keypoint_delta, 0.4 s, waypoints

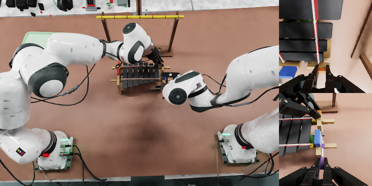R 136 920 389, 0 87 49, 100 1 -1, 12. L 119 894 534, 50 87 0, -1 0 100, 21. Camera 1039, -2 93 36, 100 2 0

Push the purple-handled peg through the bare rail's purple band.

R500499503512501499487501500 L499500501502499481501500521
